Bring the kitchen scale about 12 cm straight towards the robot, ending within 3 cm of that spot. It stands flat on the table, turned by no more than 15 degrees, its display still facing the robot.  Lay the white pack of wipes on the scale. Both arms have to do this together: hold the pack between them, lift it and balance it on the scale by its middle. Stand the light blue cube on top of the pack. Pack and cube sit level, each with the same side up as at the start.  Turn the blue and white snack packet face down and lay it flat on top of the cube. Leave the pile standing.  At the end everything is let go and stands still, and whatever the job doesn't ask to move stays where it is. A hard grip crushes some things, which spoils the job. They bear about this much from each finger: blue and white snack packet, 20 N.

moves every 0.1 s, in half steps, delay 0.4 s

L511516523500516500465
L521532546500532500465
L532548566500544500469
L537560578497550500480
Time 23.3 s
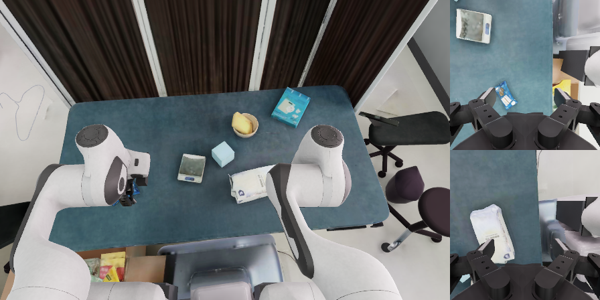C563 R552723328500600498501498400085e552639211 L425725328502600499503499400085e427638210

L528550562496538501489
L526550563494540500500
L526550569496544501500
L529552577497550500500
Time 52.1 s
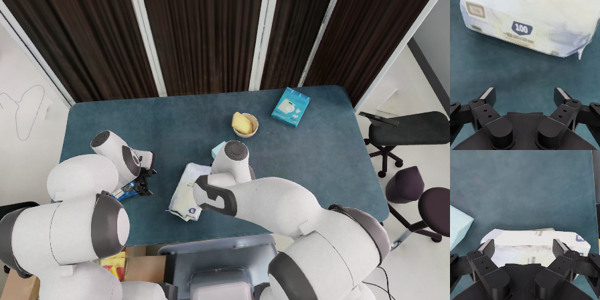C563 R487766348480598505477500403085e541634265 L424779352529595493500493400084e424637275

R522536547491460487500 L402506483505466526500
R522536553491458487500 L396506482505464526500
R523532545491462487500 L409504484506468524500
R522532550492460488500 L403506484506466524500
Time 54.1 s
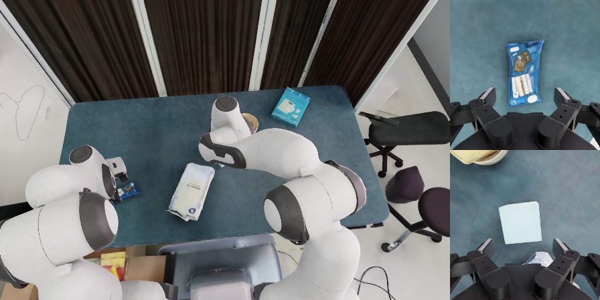C563 R492770388494600503554505416085e543648296 L388784345500600500548500412084e419636274

R521520502493488490500
R521518496493490490500
R521516494493492490500
R522514491493494490500
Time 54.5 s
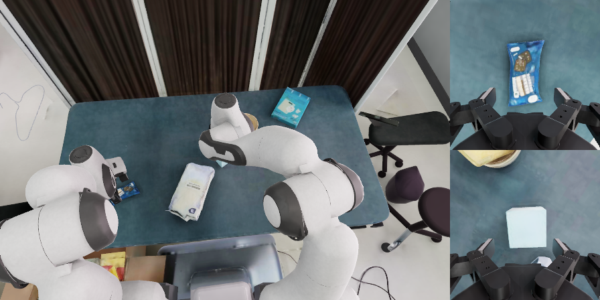C563 R492771391495600503559505420085e543650298 L388784346500600500548500412084e419636274

R522514491493494490500
R517514492493496493500
R511510495495496494500
R506506497
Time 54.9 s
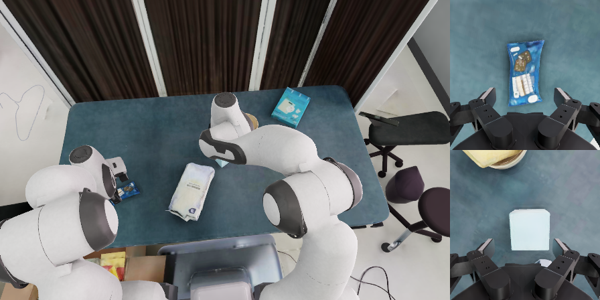C563 R493772392496600503561505421085e543651299 L388784346500600500548500412084e419636274

hold
hold
hold
hold
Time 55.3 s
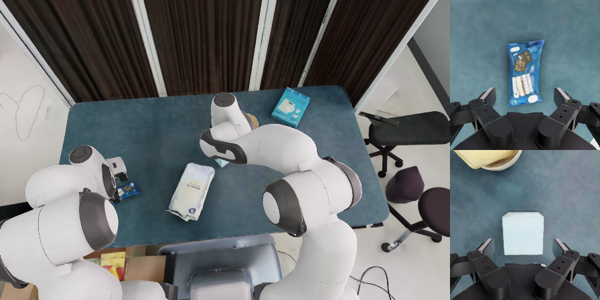C563 R495773391500600500563500422085e543651300 L388784346500600500548500412084e419636274

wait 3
R500518500 L500522500500498500500
R497540500 L499544499500496500500
R497560500 L499560499
R494576503 L497570500
R493574507 L497564500
R493564510504504504500 L494552503
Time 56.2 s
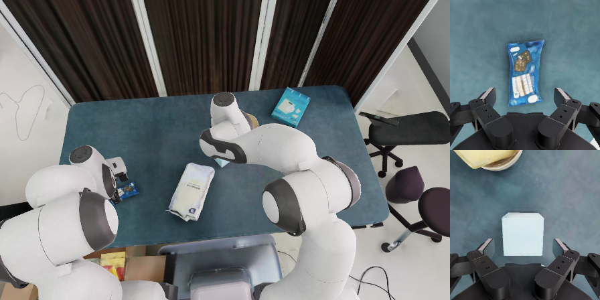C563 R495774391500600499563499423085e543652301 L388784345500600500548500412084e419637275

R491548511506504503500 L493534507
R490534512506506503500 L491518508
R490518512506506503500 L491510508
R490510512506506503500 L493506507
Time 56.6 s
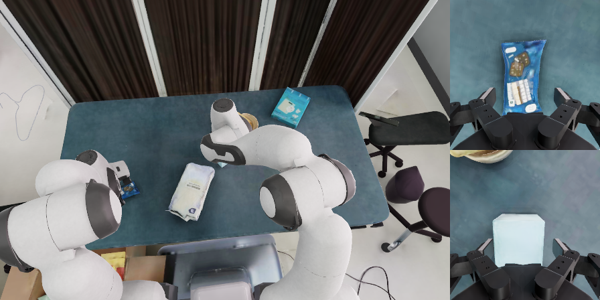C563 R496783389502600497565497424085e542655304 L389792345500600499550499413084e418640281

R490504512506506503500 L494506505
R491502511506506503500 L493506504
R490504510506506503460 L494506503501500499476
R491504508506506503460 L496504501500500500476
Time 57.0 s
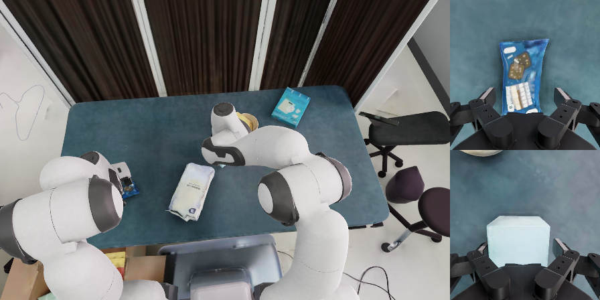C563 R496788389501600497565497424085e542658306 L388794345499600499550499413084e418641284

R493504507506506503460 L499504501500500500480
R496504504504504502460 L500502503500500500490
R497504500501502501460
R500506497501500501460
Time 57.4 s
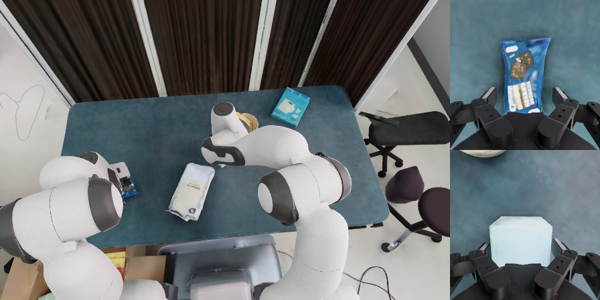C563 R496788390501600498565498424077e542658306 L388795345500600500550500413075e418641284

R500504497500500500460
R500504497
R500504497
R502504496
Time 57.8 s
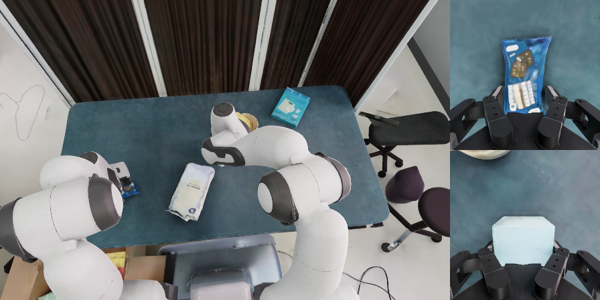C563 R495788391500600500563500422066e542658307 L388795346500600500550500413060e418642285

R502504496
R502476496 L501472499
R502446496 L501442499
R502406496 L501402499
R500368494 L503366494
R502338490 L505340490
R505324485 L508330485
R506362480493498501490 L509370480
R509410478491496503490 L511416476
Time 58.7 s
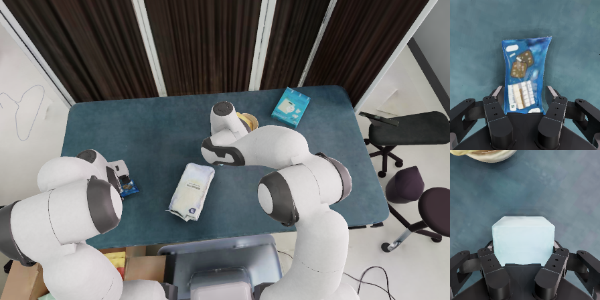C563 R494785393500600501563501422066e542657305 L387791347500600500549500413060e418640281

R508452476491496503490 L509460472
R508480476490496504490 L508486471
R507486475489496502490 L508496471496498501500
R505484476490496504490 L507494472
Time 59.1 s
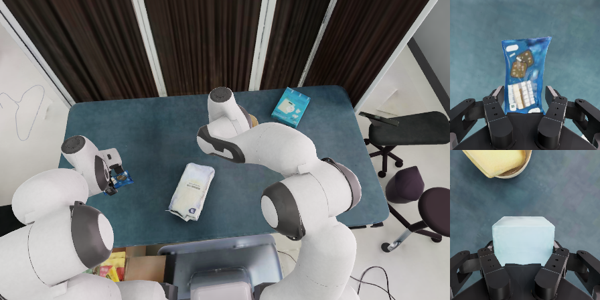C563 R494765394501600504562502421066e542650298 L387771349500600502549501413060e419634266

R503482483491496503490 L506490478
R503482489496496501490 L506488486
R503484494 L504488493
R500488497 L503492497
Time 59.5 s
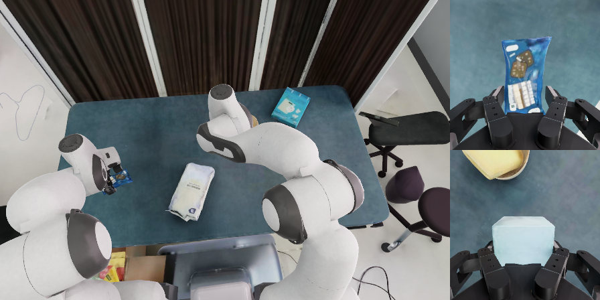C563 R494763393501600502562501421066e543648296 L387769348500600501549501413060e419633262

R499496499
hold
R501504499
R501506499 L497504503
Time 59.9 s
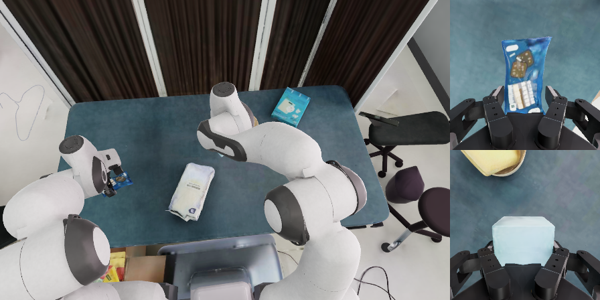C563 R495761391500600500563500422066e543647295 L388768345500600500550500413060e420632259

R501504501 L497502503
R501504501 L497502503
L497502503
L497502503
L497502503
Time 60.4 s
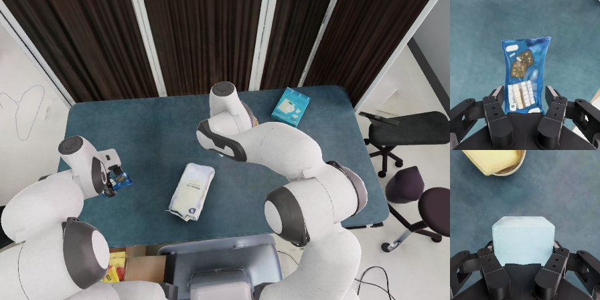C563 R495761391500600499563499423066e543647294 L388767345500600501550501413060e420632258

L497502503
R486502483501514501490 L514492503503504486500
R472502461501528501490 L530480505507508472500
R457500439501542501490 L547468506510512458500
R445496423503548500490 L555456509513514449500
R439490414504552499490 L559448510516516447500
R442488412504554499490 L560444512520516445500
R445488412504556499490 L562444513520516445500
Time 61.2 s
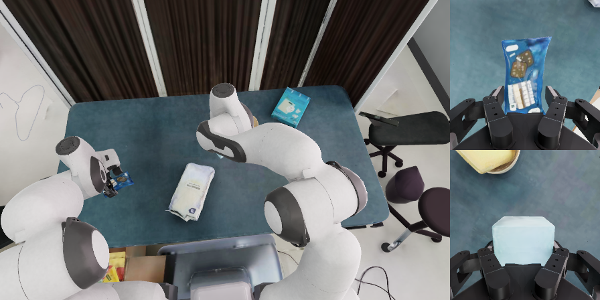C563 R494762388500600498558499419066e543647294 L390767345506600501549498413060e419632258

R449490413506558500490 L562444513520514445500
R451490415506558500490 L562444513520514445500
R449492416506558500490 L560446515522514447500
R449492416506556500490 L559446516522514447500
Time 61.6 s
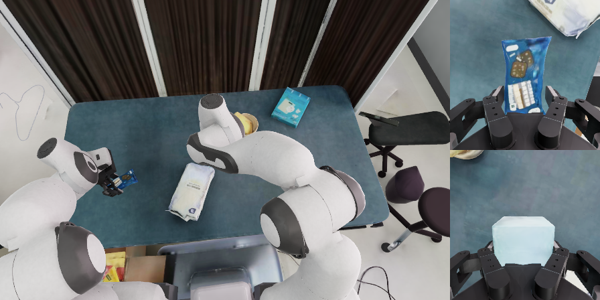C563 R485762377500600497537497407066e540644289 L398762345531595505542491410060e419632255

R446492416506556500490 L557448517522514447500
R449492419506554500490 L552454520520514448500
R453492426506550500490 L545462521519512453500
R462494439506542500490 L533472521517508462500
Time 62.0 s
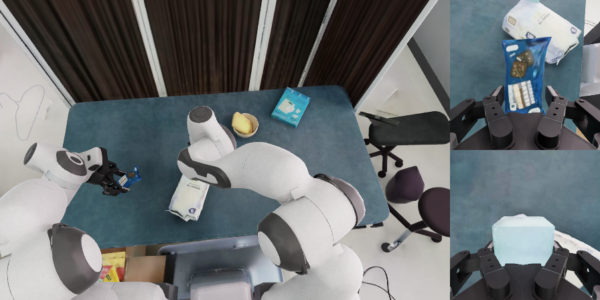C563 R477762365500600497511497401066e538640282 L407755345556583508533487406060e417632255

R469500452504536502490 L518486522512506475500
R476508462504528502490 L506494521509502486500
R478512471504524502490 L499496520509500492500
R480512475504520502490 L497496520509498495500
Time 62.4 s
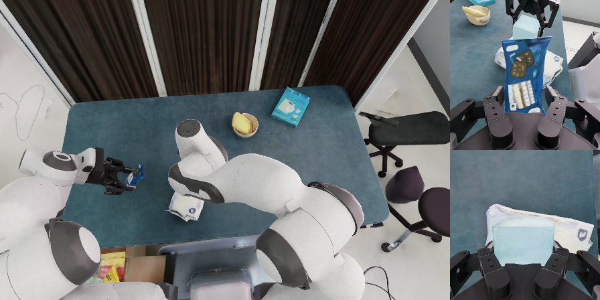C563 R470762354501600498487498401066e536638277 L416747345575565509523487404060e416632257

R482508481504514502490 L497494517507498496500
R483510488504510502490 L497494517507498496500
R486512494504506502490 L497496511504500496500
R487516495504506502490 L497498508
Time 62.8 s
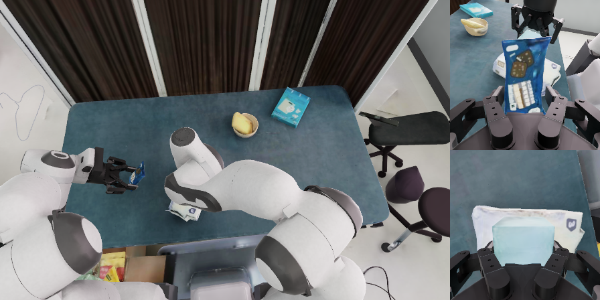C563 R468763348501600498475498403066e535638275 L417747345579560509520487403060e416633260

R486520497504504502490 L497502503
R487520498504504502490
R486516500
R486512502
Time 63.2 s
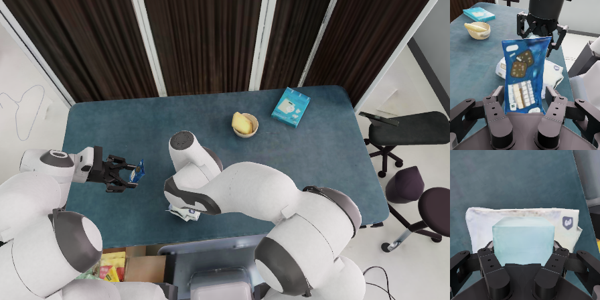C563 R467764346501600498471498404066e535638275 L417746347580559510521489403060e416633261

R486508502
R484508504
R489506502
R493506504
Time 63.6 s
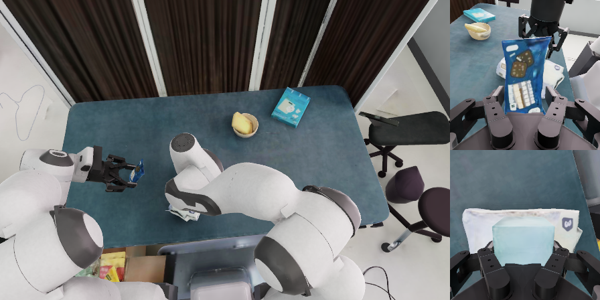C563 R467766346500600498471498404066e535638275 L417746347581558510520489403060e416633262

R498504504
R501502504
R503500506
R501500504
